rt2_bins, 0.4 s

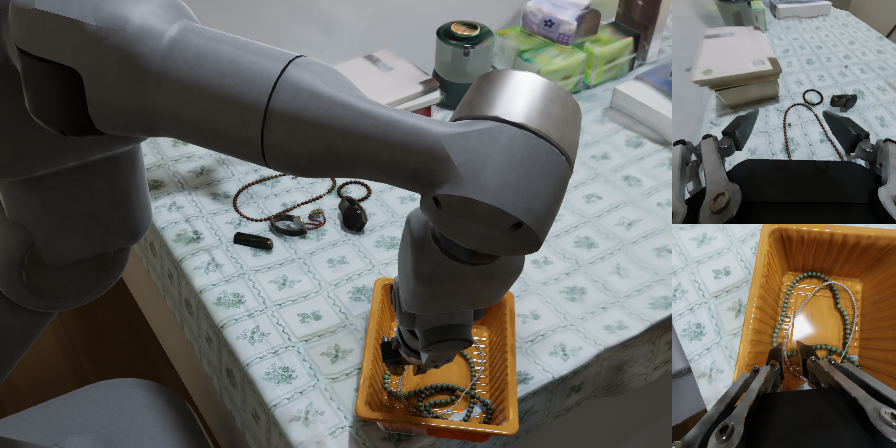R 351 -215 42, 16 39 -91, 92 -39 0, 22. L 422 335 123, 79 -21 -57, -26 -97 0, 88. Camera -126 -854 957, 38 67 -63, 87 -49 0

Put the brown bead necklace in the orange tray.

0 134 102 150 131 126 125 187 126 130 91 142 182 147 157
